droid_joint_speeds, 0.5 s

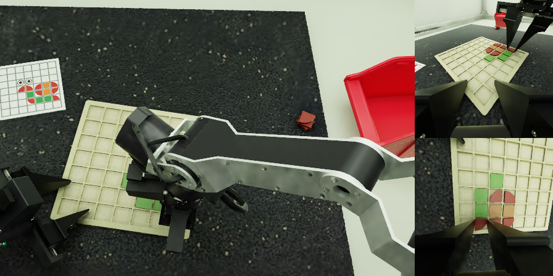R joints 51 109 63 -37 3 -29, 225 -28 19, 10 6 -99, 98 -18 9, 23. L joints -15 99 7 50 31 29, 239 132 14, 47 -66 -58, -83 -55 -5, 53. Camera 9 3 691, 44 -11 -89, -5 -99 10

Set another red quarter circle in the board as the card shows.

[0.00, 0.00, 0.00, -0.01, 0.01, 0.00, 0.59, 0.01, 0.01, 0.00, 0.01, 0.01, 0.00, 0.40]
